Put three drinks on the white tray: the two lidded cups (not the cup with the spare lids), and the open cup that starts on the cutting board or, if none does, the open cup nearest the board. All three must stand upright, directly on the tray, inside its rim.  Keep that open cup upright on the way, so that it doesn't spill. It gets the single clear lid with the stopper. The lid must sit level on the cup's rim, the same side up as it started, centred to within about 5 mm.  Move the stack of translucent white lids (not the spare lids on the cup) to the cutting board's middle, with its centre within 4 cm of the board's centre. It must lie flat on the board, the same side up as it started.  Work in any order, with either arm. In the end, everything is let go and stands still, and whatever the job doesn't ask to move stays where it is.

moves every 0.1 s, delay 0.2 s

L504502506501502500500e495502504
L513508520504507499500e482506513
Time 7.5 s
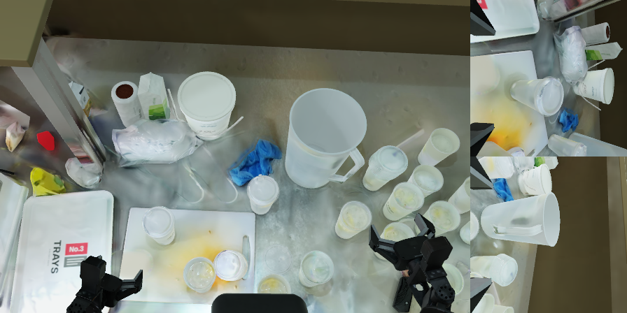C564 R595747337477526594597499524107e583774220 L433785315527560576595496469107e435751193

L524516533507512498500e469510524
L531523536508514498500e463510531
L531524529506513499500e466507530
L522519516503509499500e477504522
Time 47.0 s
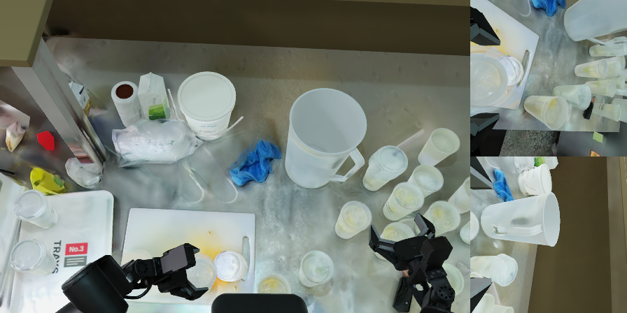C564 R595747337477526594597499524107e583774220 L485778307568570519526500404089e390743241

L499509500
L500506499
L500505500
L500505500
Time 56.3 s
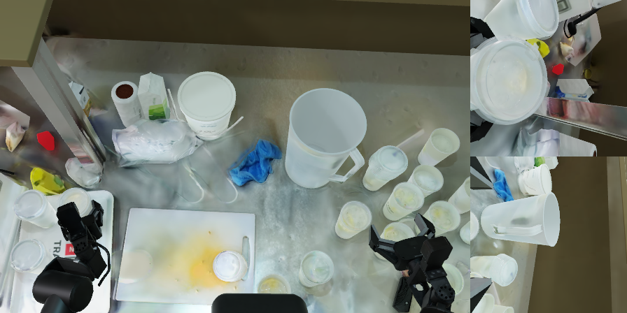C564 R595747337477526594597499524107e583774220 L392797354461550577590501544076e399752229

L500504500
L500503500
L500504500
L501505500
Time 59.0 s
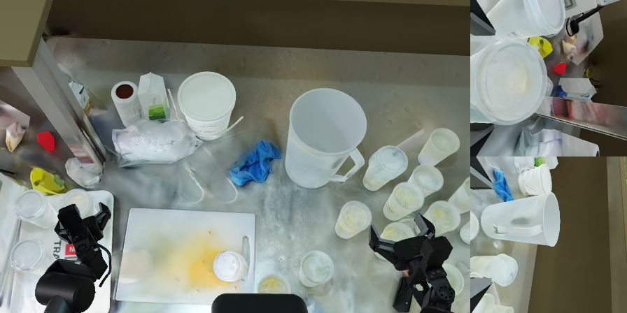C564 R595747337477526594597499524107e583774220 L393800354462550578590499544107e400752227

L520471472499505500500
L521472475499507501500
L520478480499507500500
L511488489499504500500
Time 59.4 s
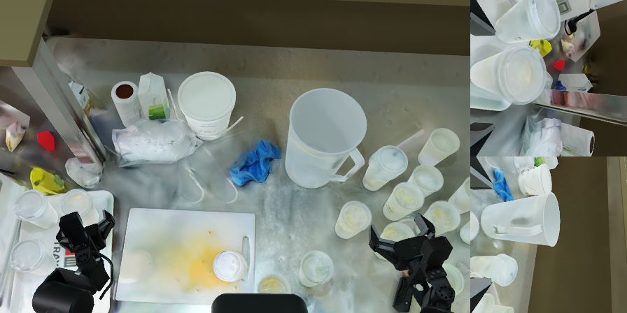C564 R595747337477526594597499524107e583774220 L399791346466551579592500540107e399748221

L503496497
hold
hold
hold
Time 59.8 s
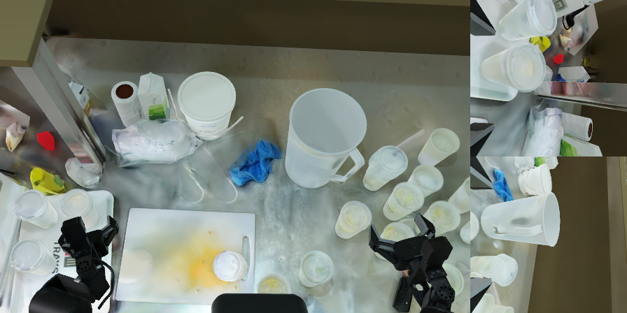C564 R595747337477526594597499524107e583774220 L403787342470552580594500535107e398744217

L506501501500502500500e500501501
L524506502499507500500e502505503
L549512503497515499500e503510508
L573516503496522498500e504515512
L588517499496528498500e506518516
L600516492496532498500e507519519
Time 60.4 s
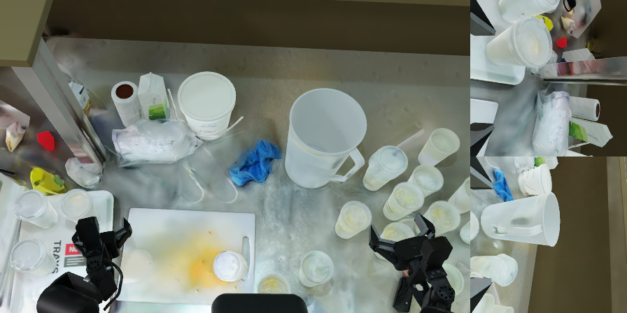C564 R595747337477526594597499524107e583774220 L420792344485555582598500517107e399748220

L603514483495533499500e507520522
L603513473495534500500e508519525
L595510466495534501500e508518526
L584508460495533502500e508516526
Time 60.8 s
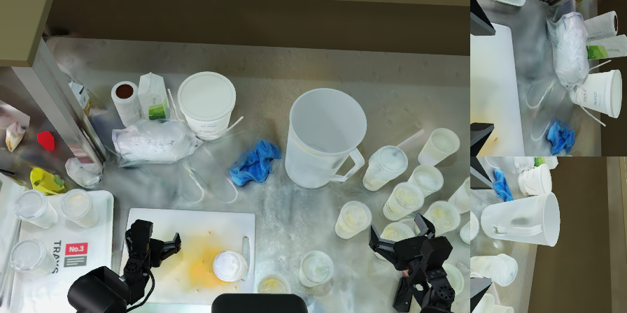C564 R595747337477526594597499524107e583774220 L461799339524561575596499471107e402755228

L570505460496530503500e507513525
L555505461496526504500e506511523
L540504466497521504500e505508519
L527502474498515503500e504505514
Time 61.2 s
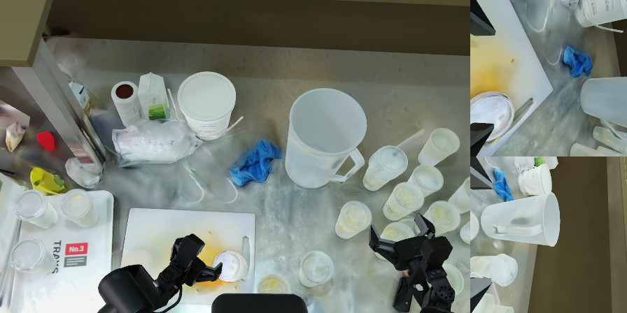C564 R595747337477526594597499524107e583774220 L488803325547567557577499437107e404760237

L516501484499509501500e502502508
L507499494500504500500e500501503
L502499498
hold
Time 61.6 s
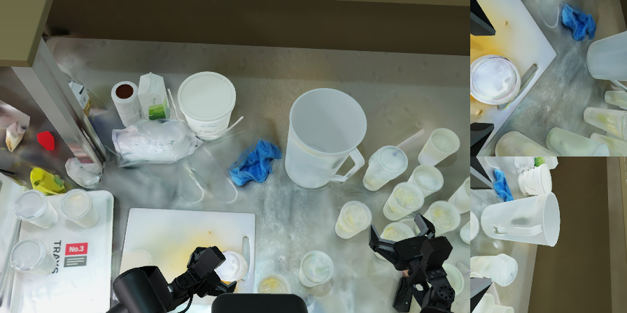C564 R595747337477526594597499524107e583774220 L498804316554571545564500423107e405762242

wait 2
L504506502
L507513504
L510519506
L512522508
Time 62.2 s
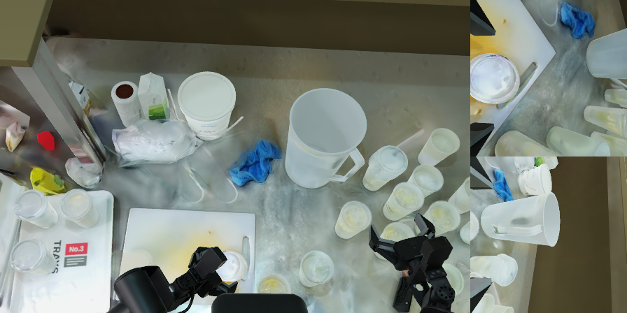C564 R595747337477526594597499524107e583774220 L499806317554571546564500423107e406763243

L510520507
L508516505
L506511504
L505508503
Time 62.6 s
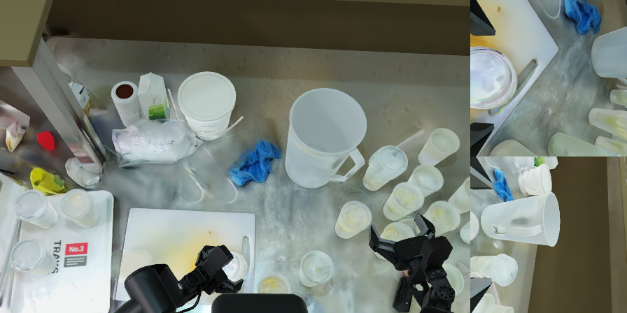C564 R595747337477526594597499524107e583774220 L503814320554571545564500423107e409766245

L502504502500500500460
L501501501500500500460
L500500501500500500460
L500501500500500500460
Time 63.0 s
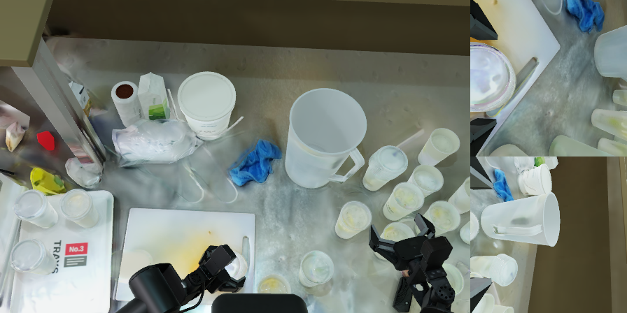C564 R595747337477526594597499524107e583774220 L504815321554571545564500423088e410767246

L500501500500500500460
L500500500500499500460
L499495500
L498490500
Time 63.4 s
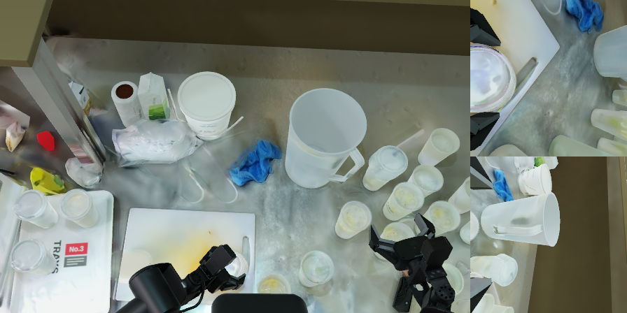C564 R595747337477526594597499524107e583774220 L504815321554571545564500423088e410767246

L489480503500498500490
L481473505500496500490
L477474506501495500490
L477479505501496500490
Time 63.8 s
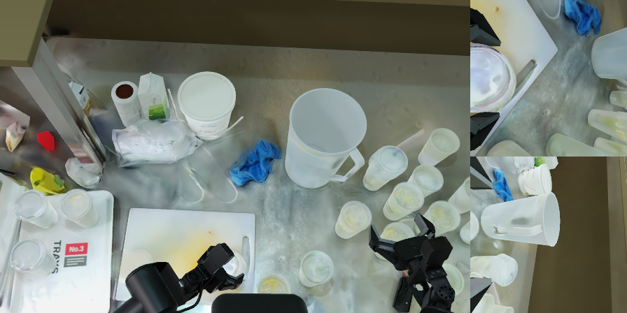C564 R595747337477526594597499524107e583774220 L501810321554571545565499424088e410766245

L486490503
L494497503
hold
hold
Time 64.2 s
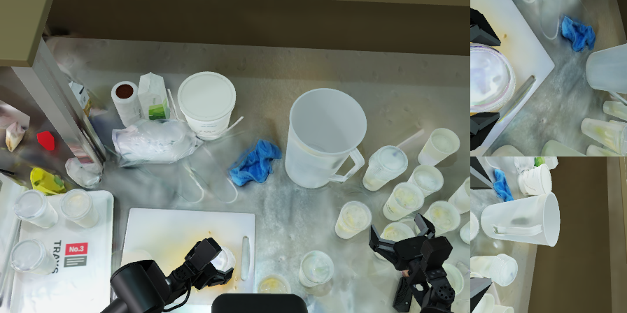C564 R595747337477526594597499524107e583774220 L494804322551571548568500427088e406763242

hold
L487506506499497499490e495495494
L459516519499493499490e484484484
L432524527500491501490e476474480
L437520523501493503490e479476484
L467511509500496502490e490488493
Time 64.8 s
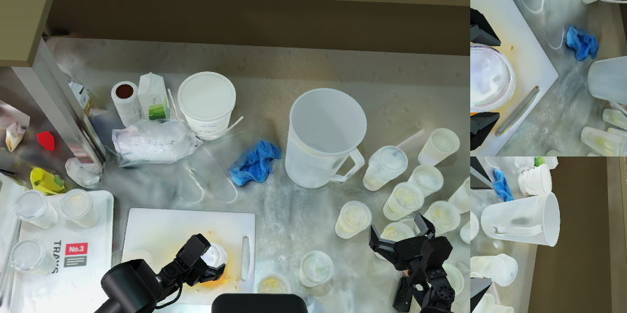C564 R595747337477526594597499524107e583774220 L481808328550570552573499432088e403759239

L492503501
hold
hold
hold
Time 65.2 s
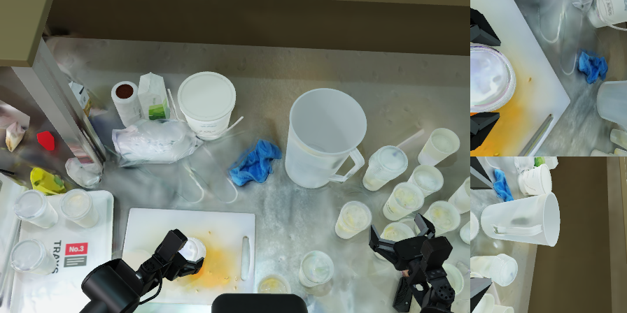C564 R595747337477526594597499524107e583774220 L473811330547570553575500434088e399755235

L500504501
L500507501
L500508500
L501506499
L501506499
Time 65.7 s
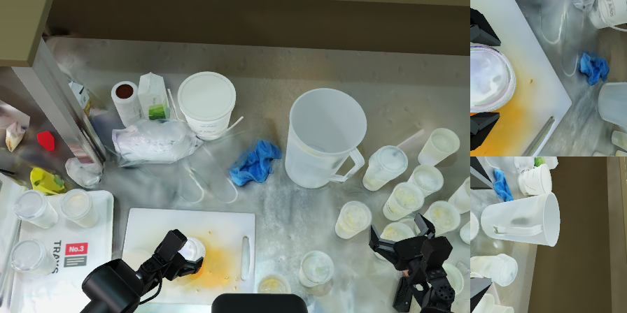C564 R595747337477526594597499524107e583774220 L472812330546570554576500434088e399755235

L501504499
L501504499
L501504500
L501505499
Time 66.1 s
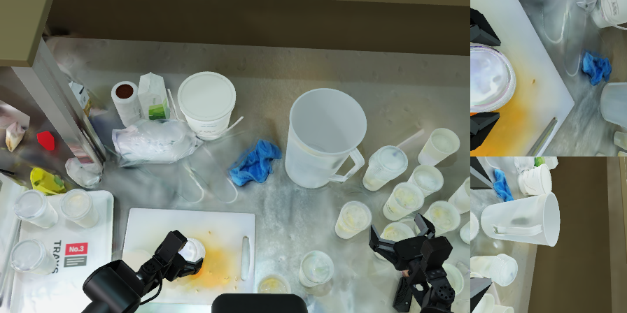C564 R595747337477526594597499524107e583774220 L472814330546571554576500434088e399755235

L501503500
L502501499
hold
hold
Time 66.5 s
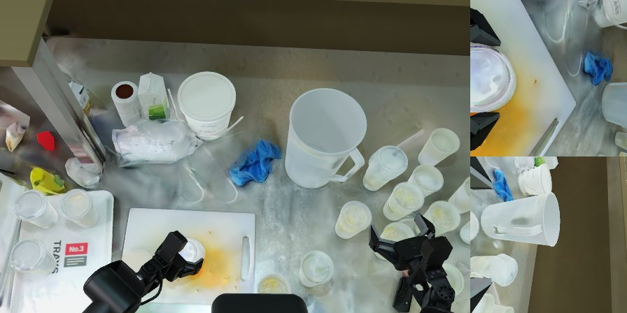C564 R595747337477526594597499524107e583774220 L472815330546570554576500434088e399755235

L501501500500501500520
L501501500500501500520
L501500500499500500518
L500500500500500500506
hold
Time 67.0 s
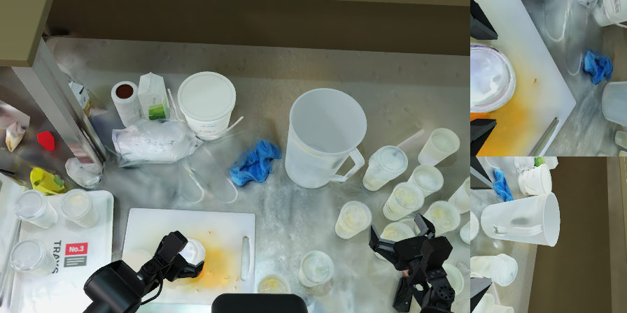C564 R595747337477526594597499524107e583774220 L472816330547571553575500434103e400755235

hold
hold
L499493498
L497487497
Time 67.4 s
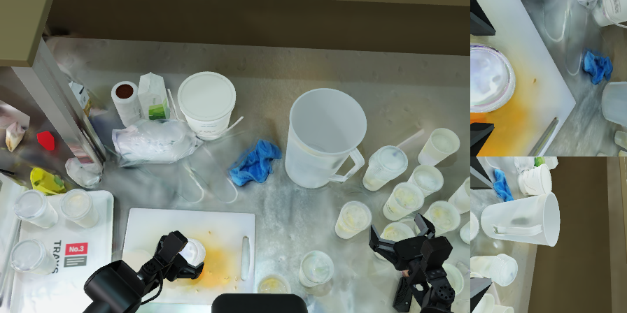C564 R595747337477526594597499524107e583774220 L473815330547570553575500434107e399755235

L493474494
L488466489
L488469489
L489476490
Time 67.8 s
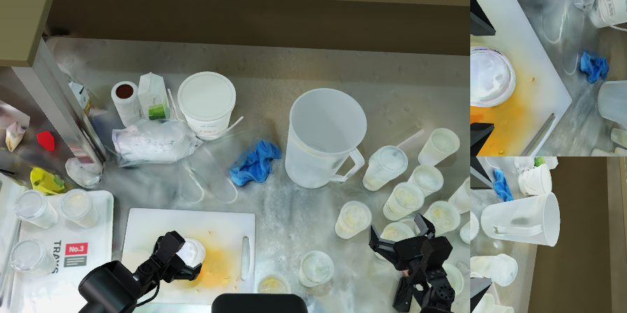C564 R595747337477526594597499524107e583774220 L470807327547570553575499434107e397752233

L493488494
L497496498
hold
hold
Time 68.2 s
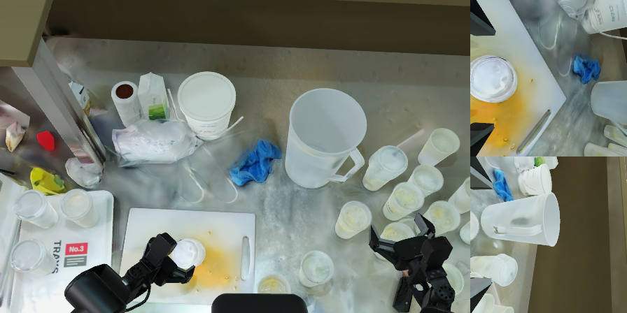C564 R595747337477526594597499524107e583774220 L468801325547570553575500434107e395747229

hold
hold
hold
hold
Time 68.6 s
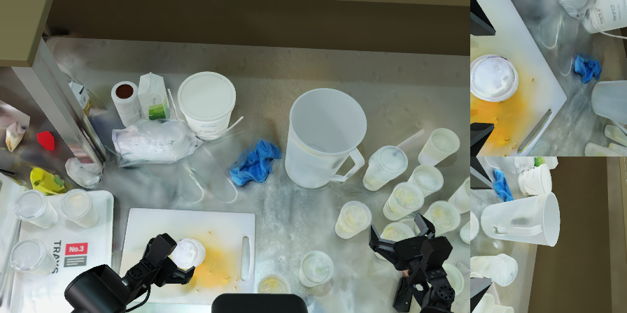C564 R595747337477526594597499524107e583774220 L468801324547571553575500434107e395747229

hold
hold
hold
hold
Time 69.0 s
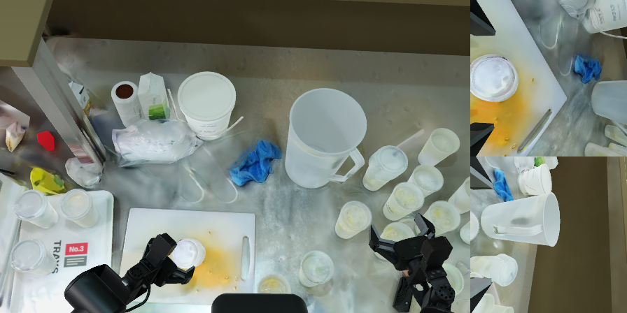C564 R595747337477526594597499524107e583774220 L468801324547571553575500434107e395747229

hold
hold
hold
hold
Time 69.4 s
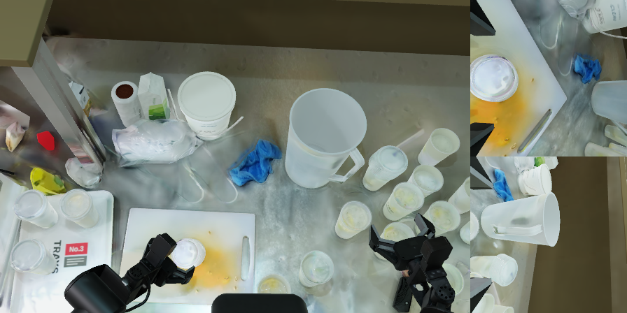C564 R595747337477526594597499524107e583774220 L468801324547571553575500434107e395747229

done
